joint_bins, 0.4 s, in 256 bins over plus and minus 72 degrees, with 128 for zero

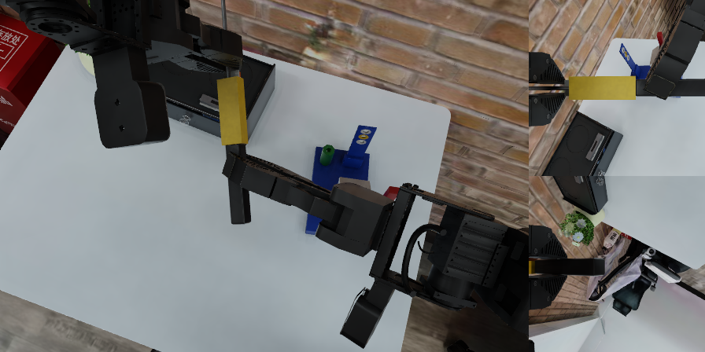R joints -35 -34 34 -117 53 -48 29, 354 119 295, 14 96 -22, -50 26 82, 18. L joints 38 115 60 -120 2 -13 -64, 456 176 343, 51 -26 -82, -24 87 -43, 11. Camera 174 15 771, 35 14 -93, 38 -93 0

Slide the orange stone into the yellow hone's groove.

128 128 128 128 128 128 128 0 128 127 128 124 128 131 128 24
